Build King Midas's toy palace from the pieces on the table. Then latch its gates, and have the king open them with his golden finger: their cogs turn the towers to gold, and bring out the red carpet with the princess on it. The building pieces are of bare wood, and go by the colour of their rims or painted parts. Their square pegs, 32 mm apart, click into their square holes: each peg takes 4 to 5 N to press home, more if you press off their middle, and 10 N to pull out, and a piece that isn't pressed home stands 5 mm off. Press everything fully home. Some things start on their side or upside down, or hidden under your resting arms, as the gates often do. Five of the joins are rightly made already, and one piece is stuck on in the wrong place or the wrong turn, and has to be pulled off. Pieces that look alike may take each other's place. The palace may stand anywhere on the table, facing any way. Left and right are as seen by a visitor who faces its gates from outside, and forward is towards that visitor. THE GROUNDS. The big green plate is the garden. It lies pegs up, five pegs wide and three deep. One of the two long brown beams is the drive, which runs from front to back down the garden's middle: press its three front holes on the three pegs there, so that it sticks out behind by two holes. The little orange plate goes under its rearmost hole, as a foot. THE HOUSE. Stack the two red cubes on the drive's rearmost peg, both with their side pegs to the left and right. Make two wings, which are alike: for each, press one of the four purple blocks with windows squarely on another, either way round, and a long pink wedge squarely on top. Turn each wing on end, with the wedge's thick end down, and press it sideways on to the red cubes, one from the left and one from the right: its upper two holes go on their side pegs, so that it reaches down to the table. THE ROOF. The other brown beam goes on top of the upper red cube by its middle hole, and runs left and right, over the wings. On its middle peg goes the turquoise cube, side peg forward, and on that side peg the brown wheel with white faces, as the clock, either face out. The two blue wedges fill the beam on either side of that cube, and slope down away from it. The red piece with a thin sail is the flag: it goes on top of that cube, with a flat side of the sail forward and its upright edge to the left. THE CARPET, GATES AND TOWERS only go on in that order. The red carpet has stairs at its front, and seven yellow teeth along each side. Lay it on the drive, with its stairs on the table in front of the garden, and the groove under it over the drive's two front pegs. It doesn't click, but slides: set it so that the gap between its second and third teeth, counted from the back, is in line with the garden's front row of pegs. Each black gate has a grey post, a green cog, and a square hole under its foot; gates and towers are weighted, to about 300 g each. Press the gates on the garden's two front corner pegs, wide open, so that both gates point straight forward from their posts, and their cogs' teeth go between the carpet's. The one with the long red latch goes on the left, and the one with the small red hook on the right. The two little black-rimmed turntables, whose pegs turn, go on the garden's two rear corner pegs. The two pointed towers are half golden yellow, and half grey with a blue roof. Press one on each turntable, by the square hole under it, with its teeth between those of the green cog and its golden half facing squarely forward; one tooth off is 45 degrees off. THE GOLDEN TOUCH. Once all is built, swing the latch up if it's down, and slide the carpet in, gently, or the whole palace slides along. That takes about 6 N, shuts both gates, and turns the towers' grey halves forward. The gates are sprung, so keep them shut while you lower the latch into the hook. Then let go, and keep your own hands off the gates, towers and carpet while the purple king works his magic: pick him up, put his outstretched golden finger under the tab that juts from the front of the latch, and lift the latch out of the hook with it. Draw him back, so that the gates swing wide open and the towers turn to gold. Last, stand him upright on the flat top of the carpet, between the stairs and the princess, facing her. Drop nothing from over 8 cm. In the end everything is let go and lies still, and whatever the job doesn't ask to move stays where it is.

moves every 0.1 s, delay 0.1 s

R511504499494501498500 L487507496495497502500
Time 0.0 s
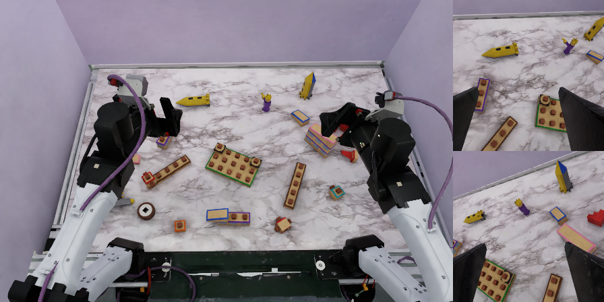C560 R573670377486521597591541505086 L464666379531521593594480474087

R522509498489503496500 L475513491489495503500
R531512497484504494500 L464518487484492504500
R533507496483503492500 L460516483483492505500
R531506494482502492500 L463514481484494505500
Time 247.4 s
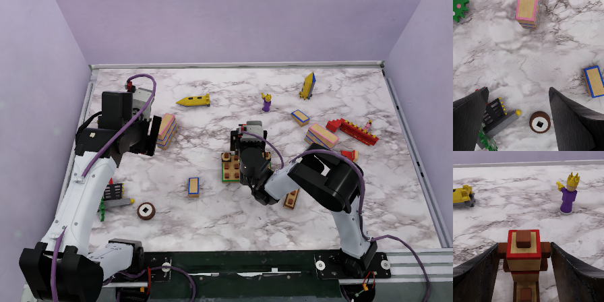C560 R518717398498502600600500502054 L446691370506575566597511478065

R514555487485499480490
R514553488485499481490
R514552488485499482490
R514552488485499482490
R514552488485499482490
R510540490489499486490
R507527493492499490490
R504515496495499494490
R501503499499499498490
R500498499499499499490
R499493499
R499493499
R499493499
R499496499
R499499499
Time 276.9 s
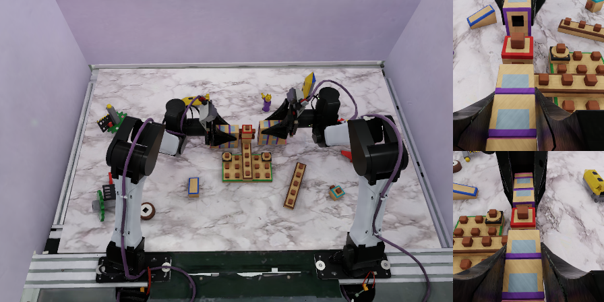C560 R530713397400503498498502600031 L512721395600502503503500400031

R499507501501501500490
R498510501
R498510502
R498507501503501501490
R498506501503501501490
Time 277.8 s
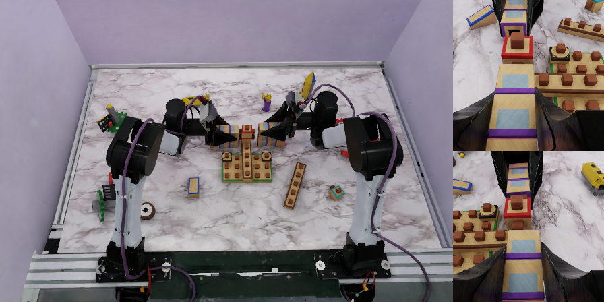C560 R530717398400503500500502600031 L512721395600502503503500400031

R498503497
R497503496
R497503496
R498503496
R498503496
R498503496
R498503496
R497503496
R498503496
R498502496
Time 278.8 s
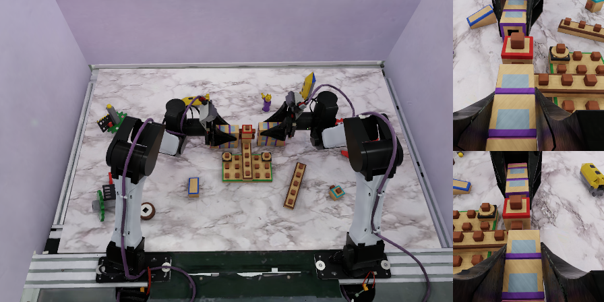C560 R530718398400503500500501600031 L512721395600502503503500400031

R499502496
R499502497
R499502497
R499502497
R499502497
R499502497
R500502497
R500501498
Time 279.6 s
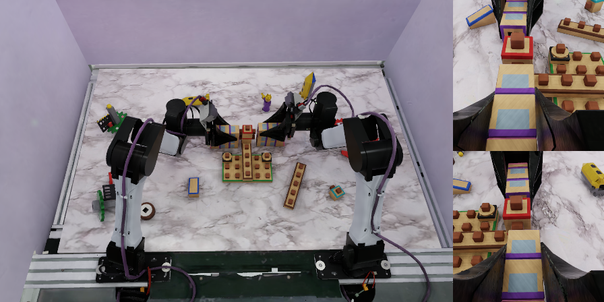C560 R530718398400503500500501600031 L512721395600502502502500400031

hold
hold
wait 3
R500501498
R499501498501501500490
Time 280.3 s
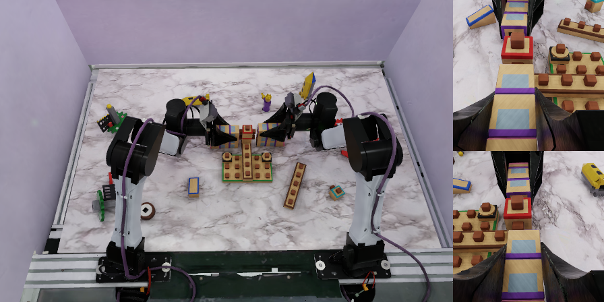C560 R530718397400503500500501600031 L512721395600502502502500400031

hold
hold
hold
hold
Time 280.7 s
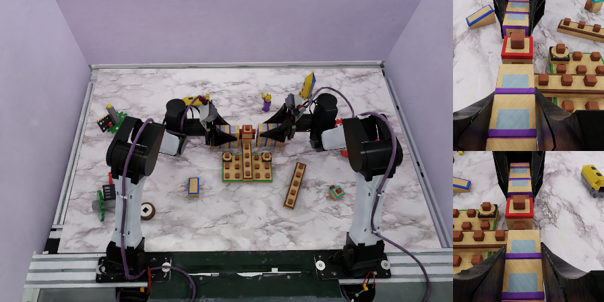C560 R530718397400502500500499600031 L512721395600502502502500400031

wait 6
R497501498
R494501497498499500490
R493501496
R492501496
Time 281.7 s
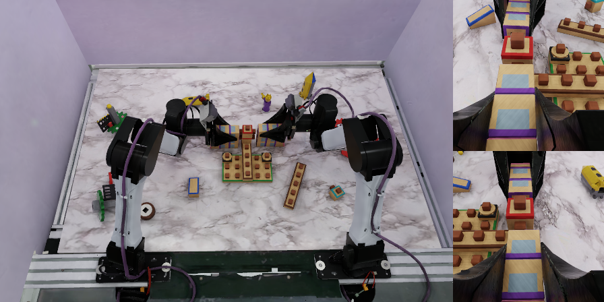C560 R529718397400502500500498600031 L512721395600502502502500400031

R494501496
R496501497497499499490
R496501497497499499490
R495501496497499499490
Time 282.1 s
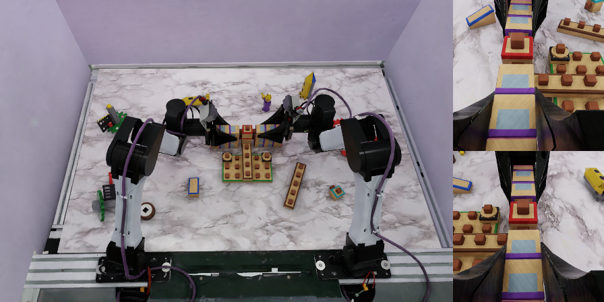C560 R528718396400502499499497600031 L512721395600502502502500400031

R494501496497498499490
R493501495497498500490
R493501495497498500490
R493501495497498500490
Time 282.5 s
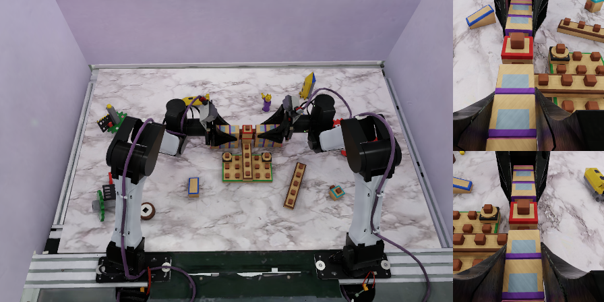C560 R528718396400502499499497600031 L512721395600502502502500400031

R494501496497498500490
R496501497497499500490
R497501498497499500490 L500500502
R497501497497499500490 L500500502
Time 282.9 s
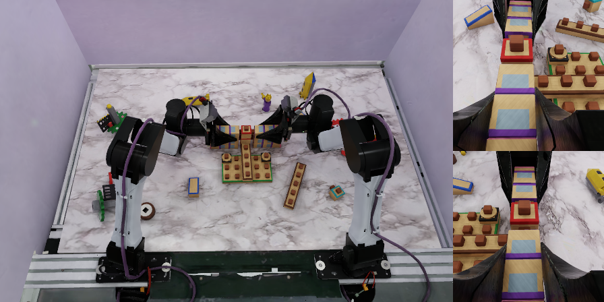C560 R527718395400502498498497600031 L512721395600502502502500400031

R497501497497499500490 L500500502
R497501497497499500490 L500500502
R497501497497499500490
R497501497497499500490
R497501497497499500490
R498501497
R498501498
hold
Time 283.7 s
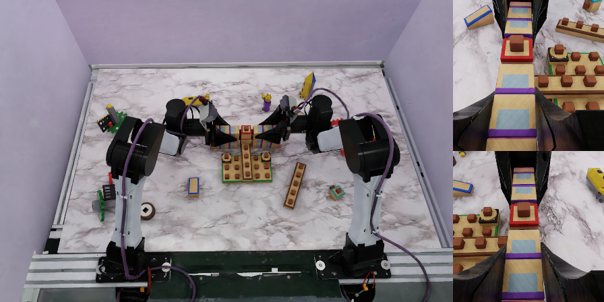C560 R526718395400503499499499600031 L512721395600502502502500400031

R502501498
R502501498
R502501498
R502501498 L500500502
R502501498
R502501499
R502501498
R502501498
R502501498
R502501498
R502501498
R499501499 L502500501
R498501500499497500490 L503500501
R496501500499497500490 L505499500
R494500501499497500490 L506499500
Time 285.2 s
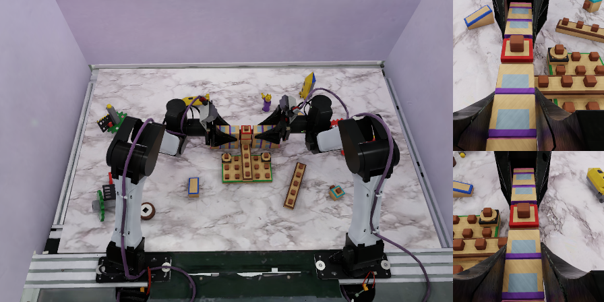C560 R525718395400502499499499600031 L512721395600502502502500400031

R487500496499495500490 L512498495501501499490
R480499492500493500490 L519496490502503499490
R474498488501492500490 L526494486503505498490
R468497484501490501490 L532493482504507498490
